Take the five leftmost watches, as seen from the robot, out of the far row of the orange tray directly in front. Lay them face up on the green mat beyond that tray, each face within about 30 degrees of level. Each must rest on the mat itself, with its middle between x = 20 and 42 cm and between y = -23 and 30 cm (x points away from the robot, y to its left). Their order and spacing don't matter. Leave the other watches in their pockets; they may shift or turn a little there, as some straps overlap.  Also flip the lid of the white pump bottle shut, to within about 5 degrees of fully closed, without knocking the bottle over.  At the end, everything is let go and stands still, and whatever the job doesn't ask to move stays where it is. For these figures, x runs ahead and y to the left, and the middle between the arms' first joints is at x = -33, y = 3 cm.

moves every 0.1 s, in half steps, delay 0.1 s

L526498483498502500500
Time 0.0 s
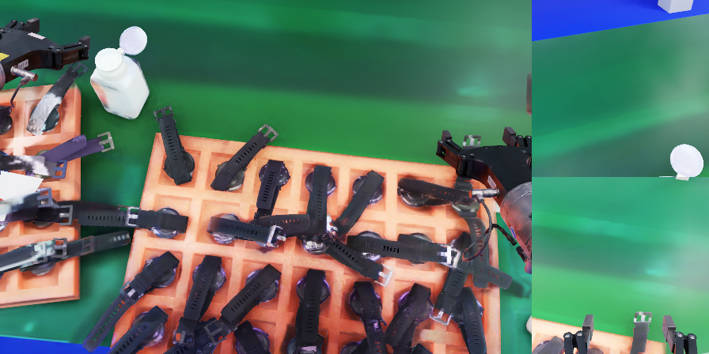C569 R565657324496559581600498506070e578647198 L431658362529559575593500464071e408640236

L551496469496504502500
L547496473
L546496473498504502500
L555498466496504502500
L568496459494506501500
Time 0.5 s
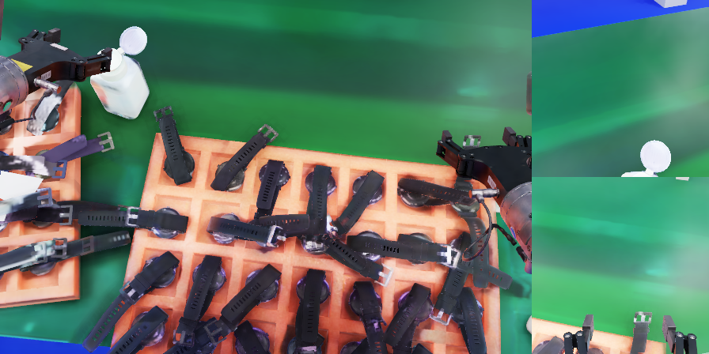C569 R565657324496559581600498506070e578647198 L440656356530562573592500462071e410642234

L544498473
L544498473498504502500
L553500466496504504500e507506493
L568498459494508503500e510506495
L544498473496506502500
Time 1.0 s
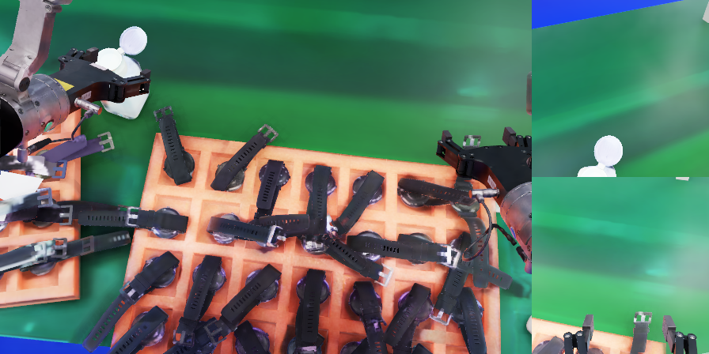C569 R565657324496559581600498506070e578647198 L454656348531565569591500458071e413644233

L544498473496504500474
L553500466494506503474
L558498462495508509483
L538498476499506506500
L540496476498506504500
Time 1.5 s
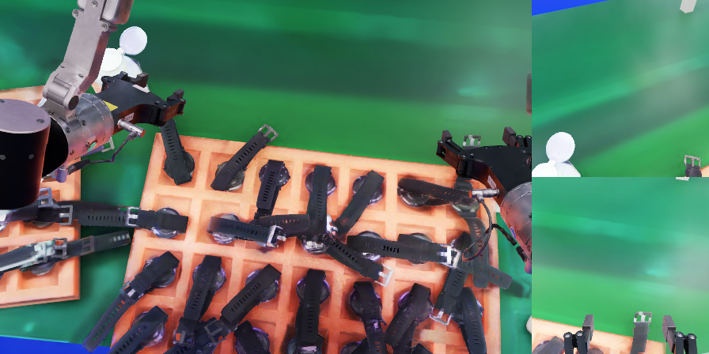C569 R565657324496559581600498506070e578647198 L467655340534568565589500454046e407640235

L551498467496506502500
L564496461496508504500
L540498476498504504500e490486523
L542496476498506502500e498490522
L549498471496506504500
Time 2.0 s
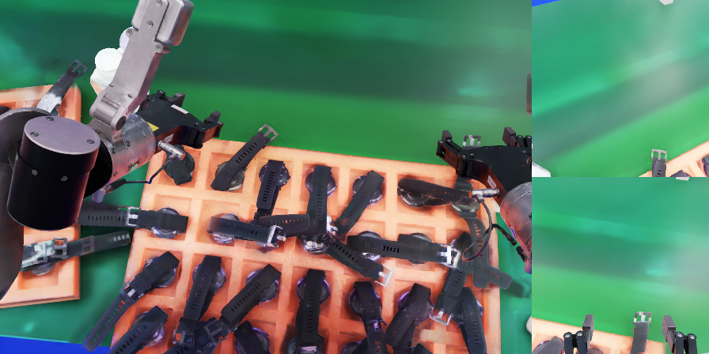C569 R565657324496559581600498506070e578647198 L478655332535571561587500451046e406638240

L566496461494508503500
L546494475496506500500e505492528
L542496478498504502500e509494525
L547500473498504504500
L568500461494508503500
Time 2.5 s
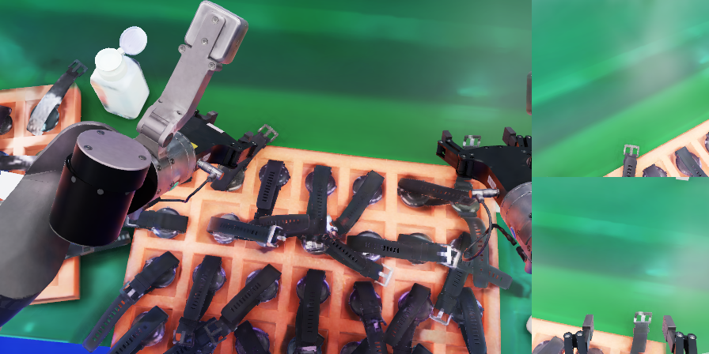C569 R565657324496559581600498506070e578647198 L490655325535575557585501447046e410638245

L568502459494508503500
L568504461496506500500e525496530
L563506463496506500500e514486537
L555508468498506504500
L561512464
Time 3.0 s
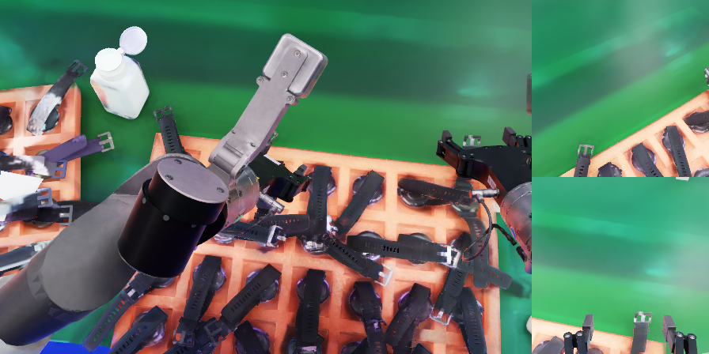C569 R565657324496559581600498506070e578647198 L506657315536578552582500443046e418639250

L559514464496504500500e523492528
L553522466e515486533
L542520478
L542522474
L532516479e508486523
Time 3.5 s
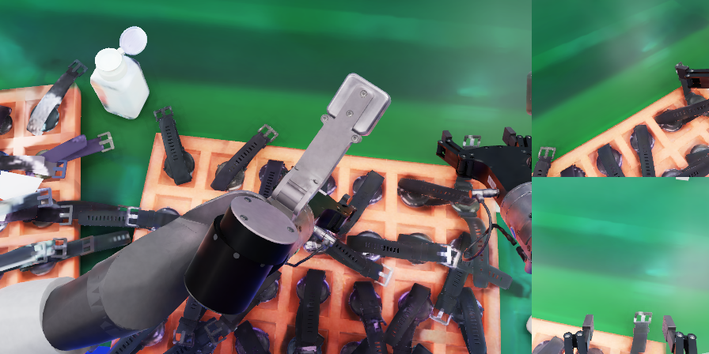C569 R565657324496559581600498506070e578647198 L519661308537578550581500441046e425639255

L524516481e501480530
L517510492
L517512490
L515508490
L513508491e504490516
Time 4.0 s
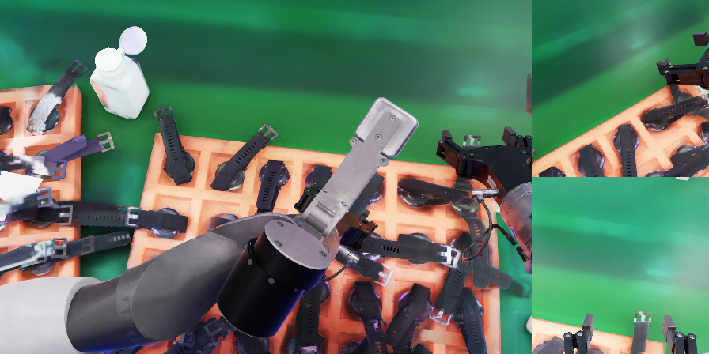C569 R565657324496559581600498506070e578647198 L525664304537579550581500441046e427637258

L513510491e502488518
L510508495
L510508495
L510504495
L506502497
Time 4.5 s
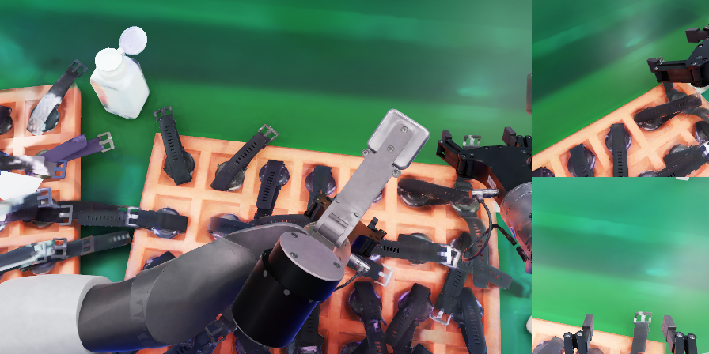C569 R565657324496559581600498506070e578647198 L528666302537579550581500441046e428636260

Le499494508
Le499494508
hold
hold
hold
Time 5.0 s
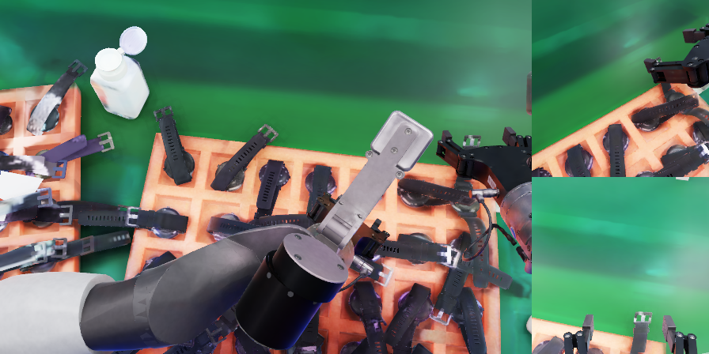C569 R565657324496559581600498506070e578647198 L528666302537579550581499441046e429636261

L506520516
L513536531
L518546542
L523550546
L515534531
Re520492500 L512532523
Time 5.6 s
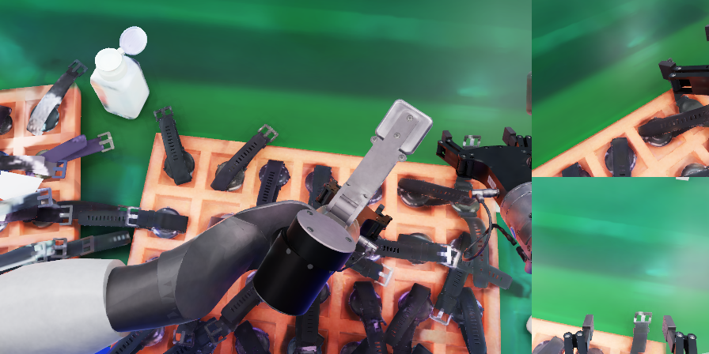C569 R565657324496559581600498506070e578647198 L532675310537579549581499441046e431635262

Re522492500 L517538526
L512540521
L509534513
L507524505
L504516502
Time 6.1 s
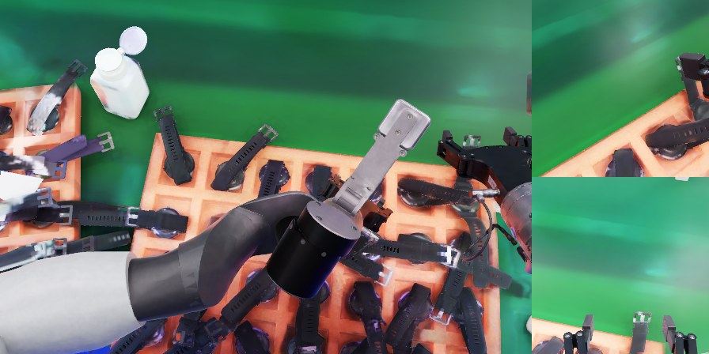C569 R565657324496559581600498506070e580646198 L534684315537579549581499441046e433635263

Re520492500 L504508500500500500460
Re518492500 L500508498498500502460
L501506494498500500467
L501504494498500500482
L501504494498500500482
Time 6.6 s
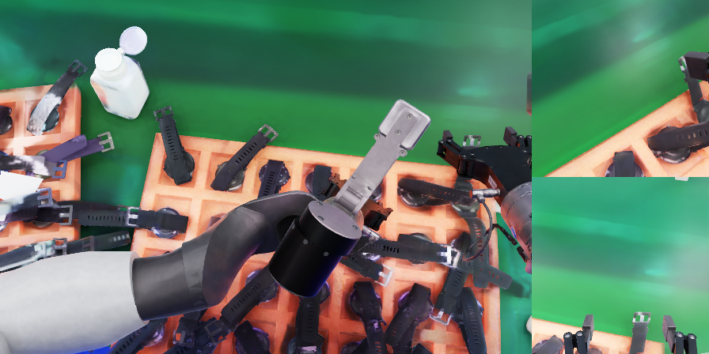C569 R566657324497559581600497506070e582646198 L535685316536579550581500442019e434635263

L501504494498500500482
L499494494509496493490
L499484494519492488490
L497476494523492486490
L498472498524492483490
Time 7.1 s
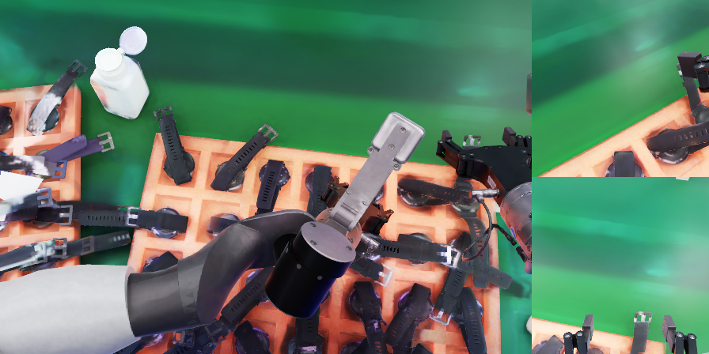C569 R565657324496559581600498506070e583645198 L535684315539572558583500445019e432636261

Re522490502 L500484504515494490490e492514479
Re526488501 L507494507e507508489
L526492534
L538490556
L531486549
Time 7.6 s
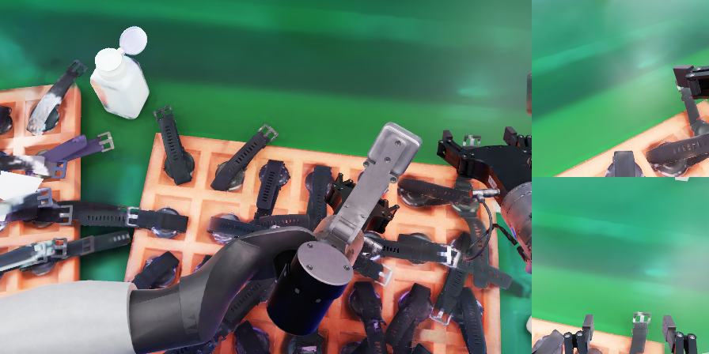C569 R565657324497559581600497506070e586644199 L537682318540565564585500447019e432638259

L515478545497496488490
Re528486501 L507474546490494479490
Re530484503 L487464548489488471490
L473462535487486467490
R479496510497502514493 L466464524484486465490
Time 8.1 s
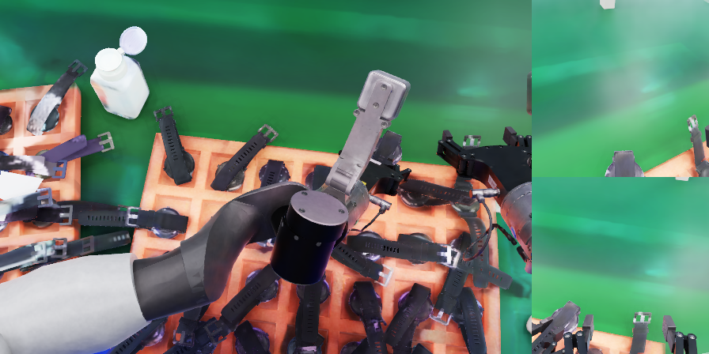C569 R566657324497559581600497506070e588643199 L540678327548563561586481452019e433637261

R460492520497504526493 L468464521484486465490
R453482529497508532495e464520540 L466464522486486465490
R449482529498508536500e462516542 L466464522486488465490e468514467
R449482529498508536500 L466466522485488467490e472514465
R451486527496508537500 L466466520482486466490
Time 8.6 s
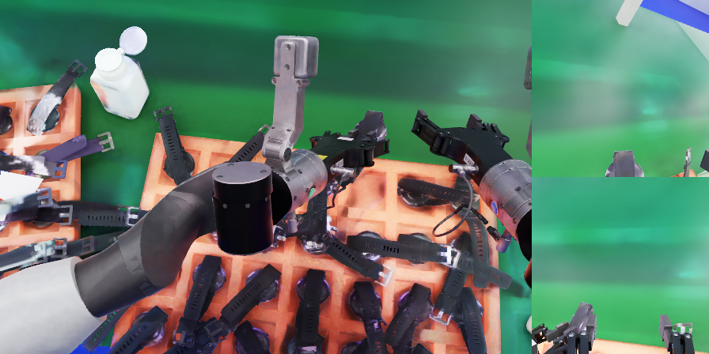C569 R554654329485559579597522502064e578647206 L532670331560556557579449466019e424639255

R452484525496508537500e467508532 L466464522484486465490
R456486521496508537500e483502526 L464466522485486467490
R461490516494506535500 L464466522485486467490
R461490512494508537500 L464466522486486465490
R465490512496508537500e489502507 L464466522486486465490
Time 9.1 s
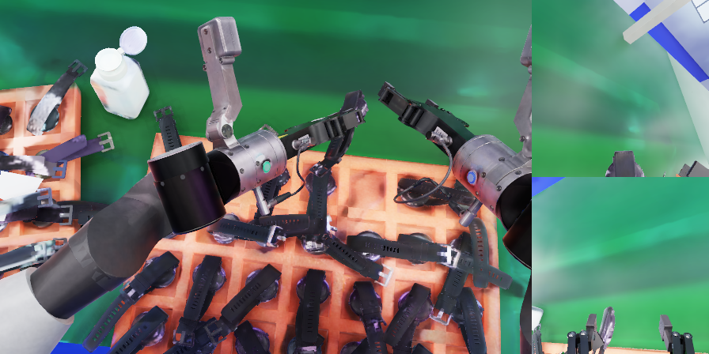C569 R542651335470555578585553495064e567650213 L525663335570545556561423485019e418641248

R465492508494508537500e506498501 L464468520485486467490
R472498505491508533500 L466466520485488467490
R468496503494506535500 L466466522485488467490
R470496501494506537500e501500492 L464466522485486467490
R472498499492508537500e511500489 L464468520485486467490
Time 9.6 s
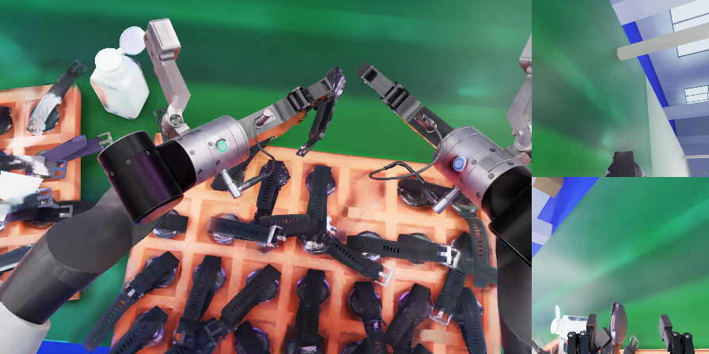C569 R533647337458545579562578488064e560651213 L518655339576531557535406504019e416643241

R474504497491506533500 L464468520485486467490
R469504495492506535500 L466466520485486467490e513514473
R469502495490506537500 L468466519485488467490e517514474
R474502497491506533500e519500488 L472468517487490469490
R484506498492504523500e543498490 L477478514492492481490
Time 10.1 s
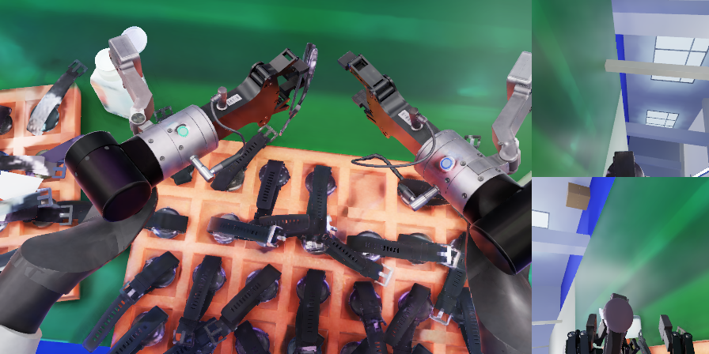C569 R525644338450533580533593483064e556651211 L510648343577517562505402521019e417645235

R483514492492500517500 L489490507497496492490
R481508494492502521500 L496494504
R479506494492502523500e517498490 L498494504
R487508495493502515500e535498492 L498494504
R489514493493500511500 L498494504e514506495
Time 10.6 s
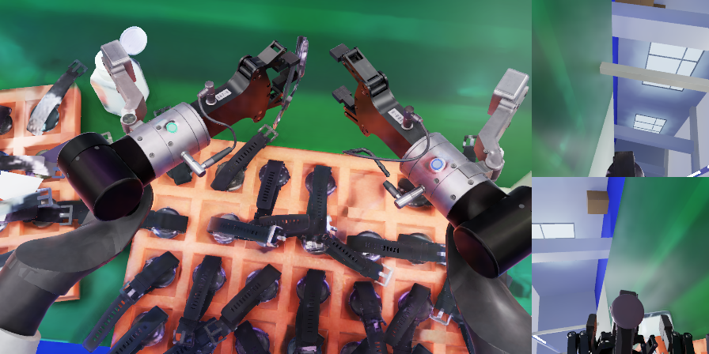C569 R521643338448525582515597480064e559651209 L508647344576515563499403524019e418646234

R485510491491500515500 L498494502e514506495
R485510493492502517500
R485508495492502517500e521498494
R491510495493500511500e538496498
R495514492494498501500
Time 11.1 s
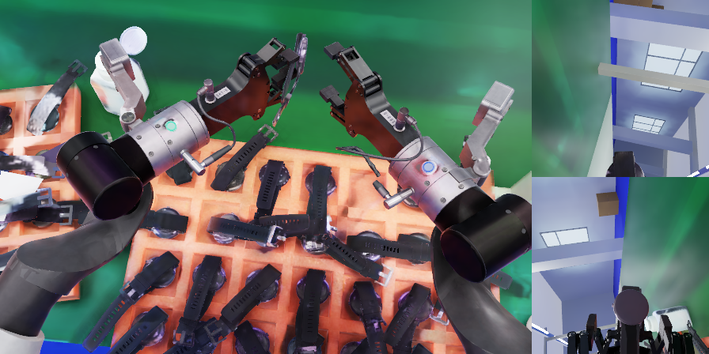C569 R518642338447519582502598478064e561651207 L508646344576514563498403524019e419647233

R497510494
R497510494
R497508494
R497508494
R500504496
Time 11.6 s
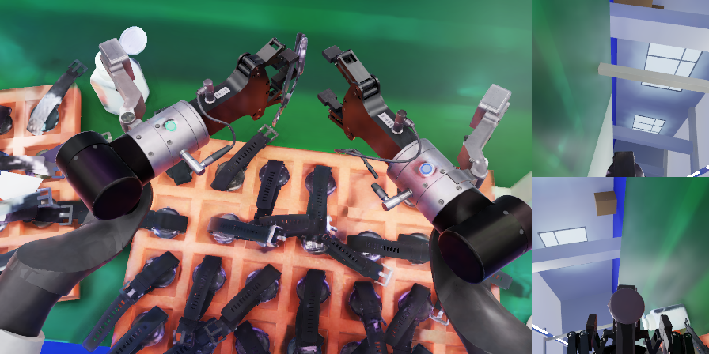C569 R518643338446521582502597477064e563651207 L508646344576514563498403524019e420647233

R500504498
hold
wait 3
R489502511
R478502524
R471504531
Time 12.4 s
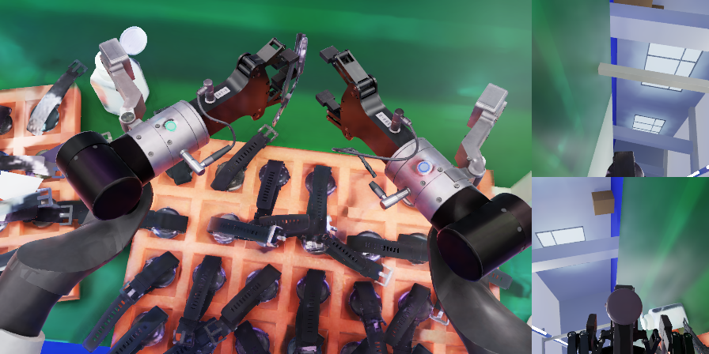C569 R517644339446522581502597476064e564651209 L508646344576514563498403524019e420647233

R473504533e510496537
R477504531e518494534
R481506528
R488504515500498500460
R494502505500500502460
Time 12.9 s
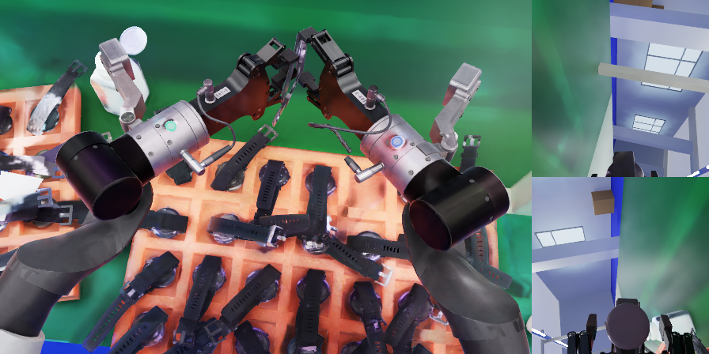C569 R511645346446522581502597476058e564650216 L508646344576514563498403524019e420647233

R500500500500500502460
R500500500500500500460
R500500500500500500460
R500500502500500500460
L500500500500500500514
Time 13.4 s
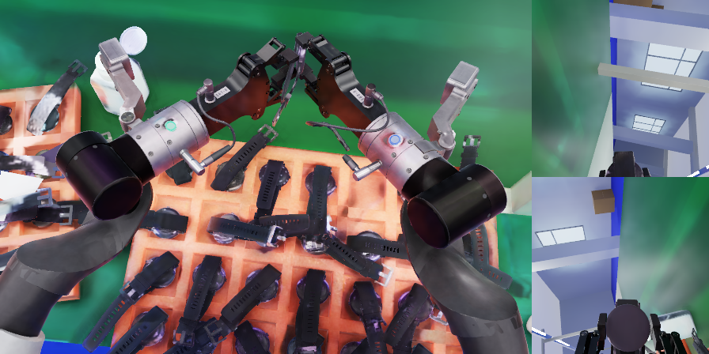C569 R511646346446521581502597476043e564650217 L508646344576514563499403524019e419647233

L498500498500500500513
R521514504500500496490e530494503 L480498480500500502511
R541526508501498492490e543492504 L462496464501500506500e476500460
R552538517500496478490 L464506461506504519500e469494469
R549536523499496468490 L478514466511508531500
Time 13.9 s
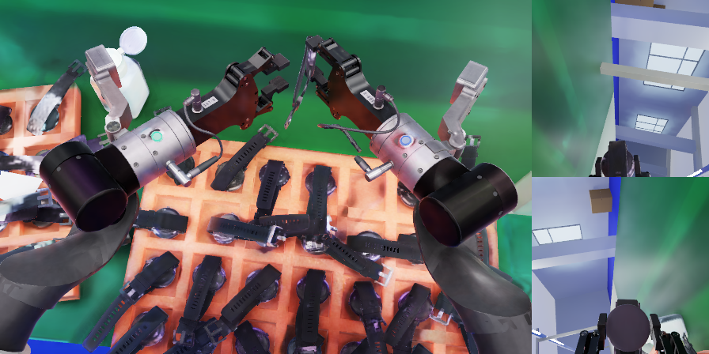C569 R515649347446524580507597476043e569649218 L504645339576517563502403523030e416646229

R545530526500494462490 L489516471512510535500
R539528524500492462490 L495516470512510535500
R537528526500492462490 L495514472514510535500
R537528526498494462490 L497512474514510535500
R537526526498494462490 L500512476514510535513
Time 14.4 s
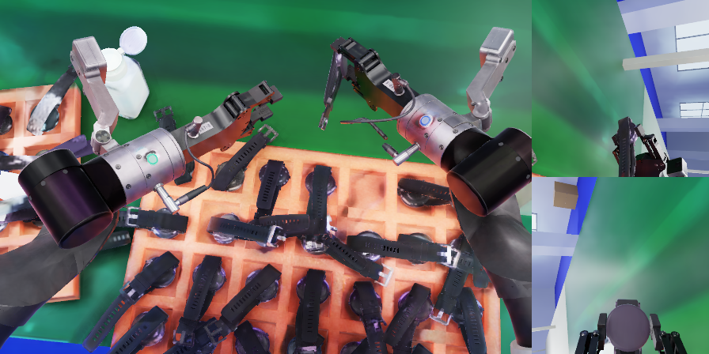C569 R526658353452542577539589476043e578645226 L501650332573534559534407512030e409643228

R535524527500492464490 L500512478514512535513
R535526527500492464490 L500512478512512535508
R535528527500494462490 L500512478512510535500
R535526525500494462490 L500512476513510533500
R535526525498492462490 L500512476513510533500
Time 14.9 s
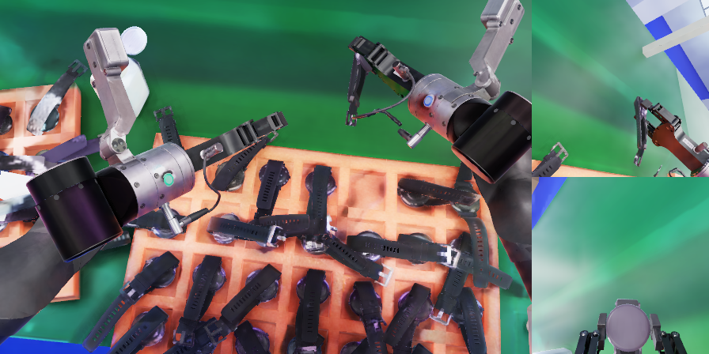C569 R535665359464556574568571479043e582640235 L500655326565550557562421498042e405640232

R537526526498494462490 L500514476512510535500
R535524527500494464490 L500514476514510535500
R535526525498492464490 L500514476514512535500
R535526525498492462490 L499516474512512535500
R535524527500494462490e493484531 L498514476513510533500e509504509
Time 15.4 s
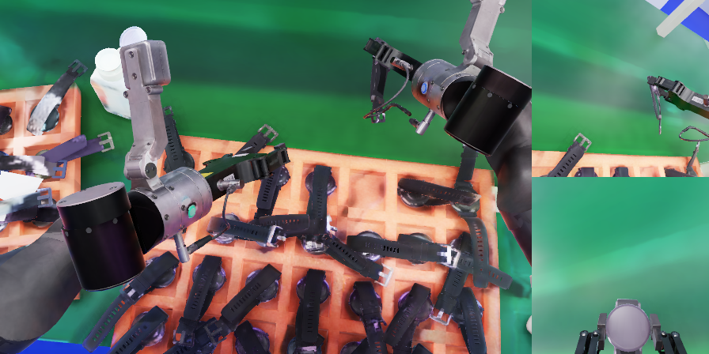C569 R543673365481567572588544483043e584634244 L500660319552563558583446485042e404638235

R535526525500494464490e489484529 L499516474513510533500e513506507
R529528525499492466490 L501520470511510533500
R531528525498492464490 L499520470511512533500
R531528525498494464490 L497522470511512533500
R529532523499494466490 L495524470512510535500
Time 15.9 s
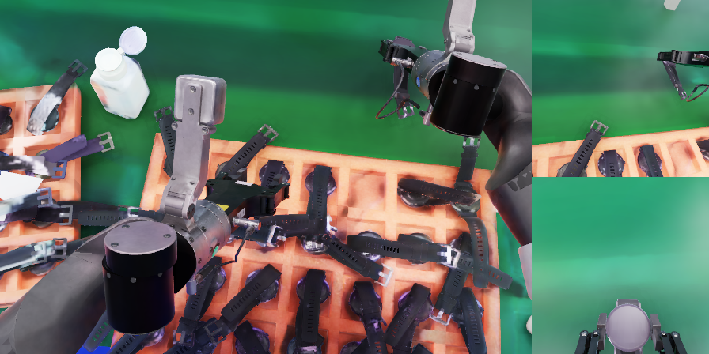C569 R553680372500571571599512489043e582630251 L498665313536570562593476472042e406639237

R516540514500496480490 L497522472511510531500
R502544504499498494490 L499518474509510527500
R500538498 L501510486506506516500e519514486
R500526498 L506502495e516516480
R500512498500500500514 L502502498
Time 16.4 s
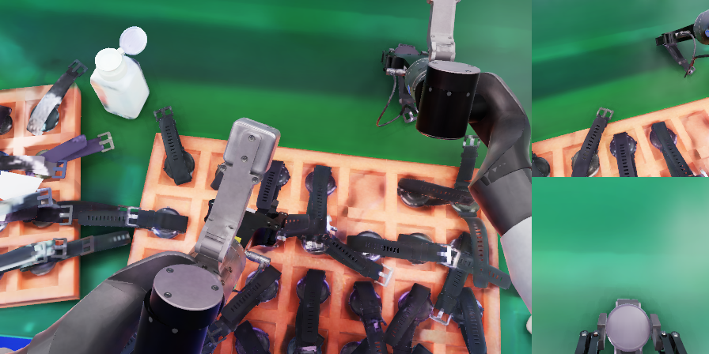C569 R556689374506571571600500491043e579628254 L497670307524572565594500465042e409641237

R498506498500500500513
R498504498500500500511
R500504498
R500504498
R500504498
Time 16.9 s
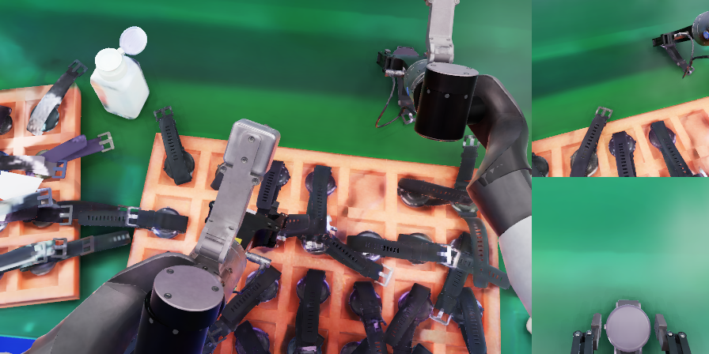C569 R556690374507570571600500491055e579628254 L497670307525572565594500465042e409641236

hold
R499486492
R499472486
R501466486
R501480492 Le511510485
R501484494 Le514512480
R501484492 L500502496
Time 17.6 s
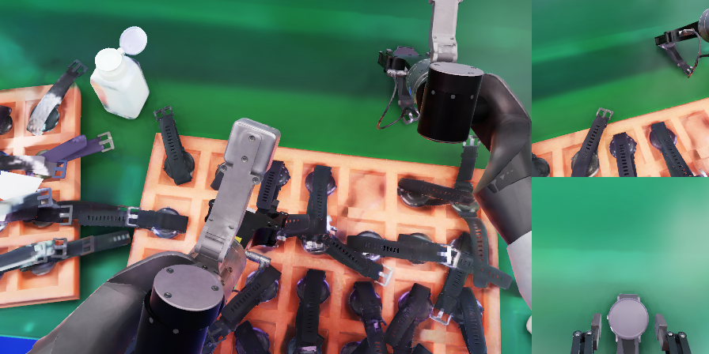C569 R555685371506571571600500491055e582629252 L497670307525572565594500465042e410642235

R503482494
R501484494
R501484494 Le516512478
R501486494 Le519516474
R503486494 L504502498
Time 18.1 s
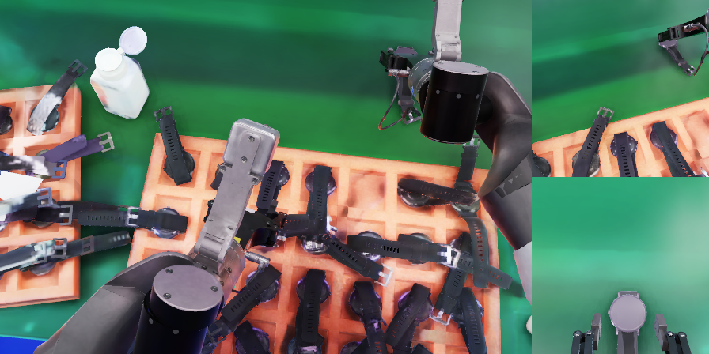C569 R555681370506571571600500491055e583629251 L497670307524572565594500465042e411643232

R504490498
R502494500
hold
hold
hold
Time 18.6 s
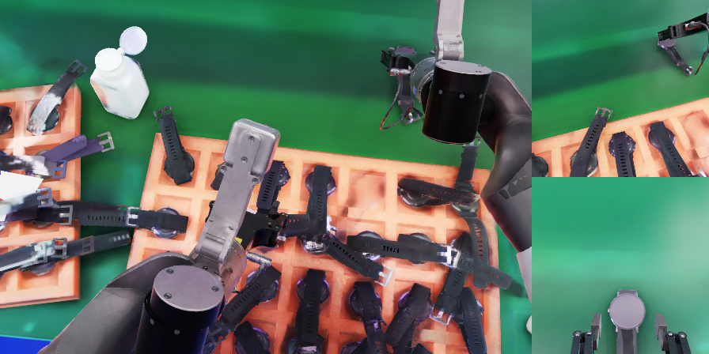C569 R555680369506571571600500491055e584629250 L497670307525572565594499465042e413645231

hold
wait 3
L508516523494492503500
L517532547488486503500
L516520541492488501500
L512522541492488503500e563516510
